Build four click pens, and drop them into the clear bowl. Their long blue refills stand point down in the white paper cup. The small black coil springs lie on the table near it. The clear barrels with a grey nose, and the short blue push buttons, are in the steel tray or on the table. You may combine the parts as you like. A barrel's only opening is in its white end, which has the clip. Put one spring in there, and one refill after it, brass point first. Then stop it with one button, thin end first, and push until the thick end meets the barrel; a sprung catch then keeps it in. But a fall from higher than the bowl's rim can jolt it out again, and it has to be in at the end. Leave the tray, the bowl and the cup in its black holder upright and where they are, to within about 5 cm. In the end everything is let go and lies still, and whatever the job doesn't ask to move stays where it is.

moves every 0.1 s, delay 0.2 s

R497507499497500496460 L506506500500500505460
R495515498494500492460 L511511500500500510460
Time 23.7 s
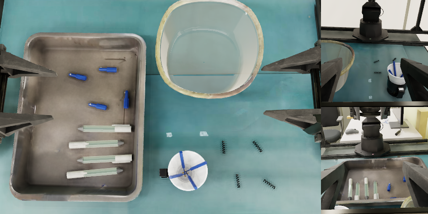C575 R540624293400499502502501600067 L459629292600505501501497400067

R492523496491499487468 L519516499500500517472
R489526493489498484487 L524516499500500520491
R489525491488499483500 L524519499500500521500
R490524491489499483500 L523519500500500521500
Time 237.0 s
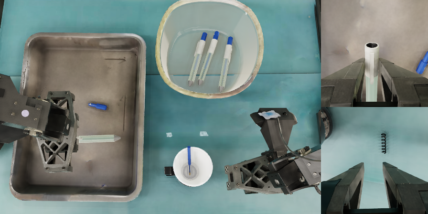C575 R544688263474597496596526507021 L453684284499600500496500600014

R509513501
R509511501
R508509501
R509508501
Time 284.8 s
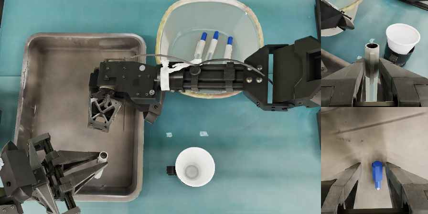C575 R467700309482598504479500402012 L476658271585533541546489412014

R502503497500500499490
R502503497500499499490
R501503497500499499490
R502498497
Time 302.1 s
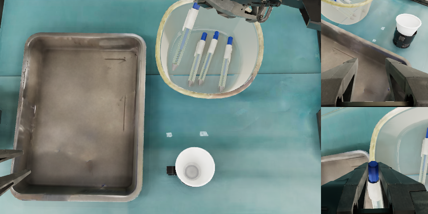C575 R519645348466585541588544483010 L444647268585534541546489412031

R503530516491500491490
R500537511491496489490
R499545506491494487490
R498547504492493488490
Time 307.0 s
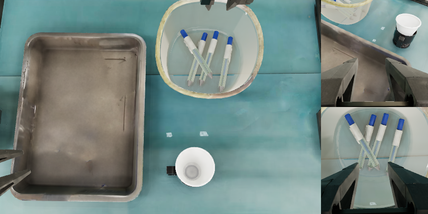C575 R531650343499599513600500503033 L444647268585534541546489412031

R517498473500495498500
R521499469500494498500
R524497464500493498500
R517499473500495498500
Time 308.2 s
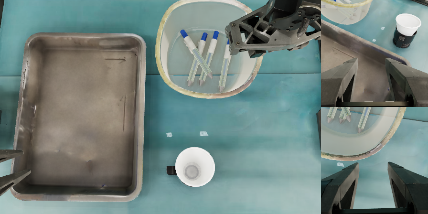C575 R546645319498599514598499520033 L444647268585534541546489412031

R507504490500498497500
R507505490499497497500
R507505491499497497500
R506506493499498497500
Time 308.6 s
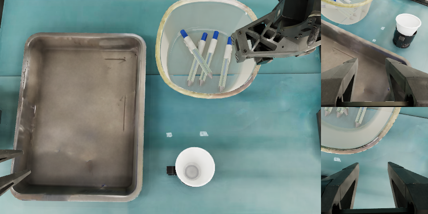C575 R548644316498599514598499522033 L444647268585534541546489412031

R503506494500498497500
R503506496
R502506497
R502506497
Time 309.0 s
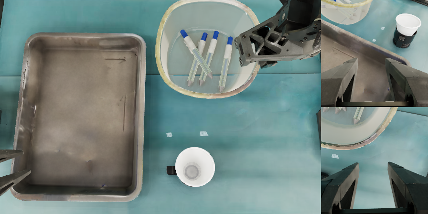C575 R549644315498599513597499523033 L444647268585534541546489412031

R502506498
R502506498
R501504499
R500503500
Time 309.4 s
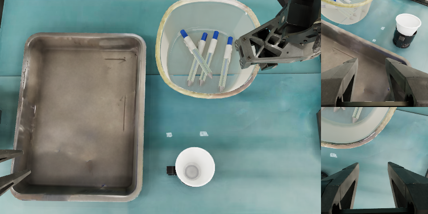C575 R549645315499599513597498524033 L444647268585534541546489412031

R500502500
hold
hold
hold
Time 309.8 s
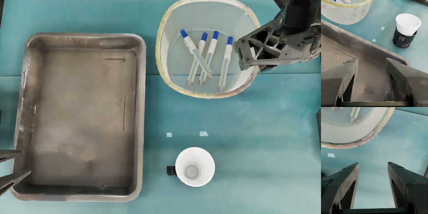C575 R549645315500599513597497524033 L444647268585534541546489412031

hold
hold
hold
hold
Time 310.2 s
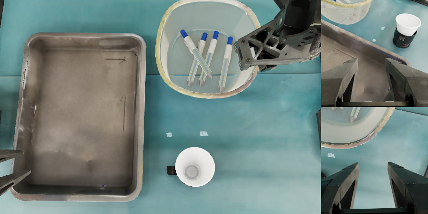C575 R549645315500599513597496524033 L444647268585534541546489412031

hold
hold
hold
hold
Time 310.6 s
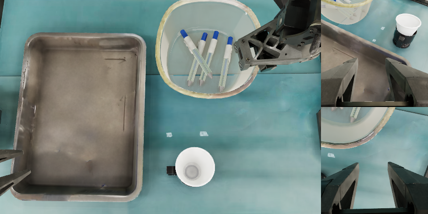C575 R549645315500599513597496524033 L444647268585534541546489412031

hold
hold
hold
hold
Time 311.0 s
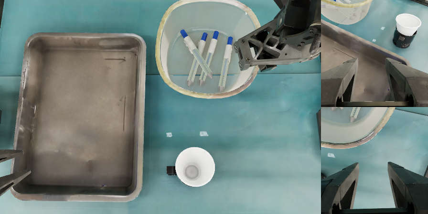C575 R549645315500599513597496524033 L444647268585534541546489412031

done
